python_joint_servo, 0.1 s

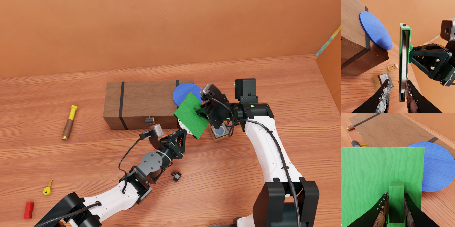R joints -4 96 75 -39 -42 -41, 405 -164 194, 41 64 -64, 77 -62 -12, 16. L joints -49 99 39 52 -9 -57, 332 -90 181, 76 -63 -14, -27 -50 82, 24. Camera 62 -36 909, 43 -3 -90, -9 -100 -1
right.servo_j([-0.063, 1.684, 1.301, -0.681, -0.737, -0.710])
right.gripper.move(0.016)
left.servo_j([-0.857, 1.733, 0.682, 0.906, -0.153, -1.000])
left.gripper.move(0.024)

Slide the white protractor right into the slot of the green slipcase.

right.servo_j([-0.066, 1.674, 1.295, -0.688, -0.734, -0.704])
right.gripper.move(0.000)
left.servo_j([-0.841, 1.561, 0.550, 0.872, -0.156, -0.993])
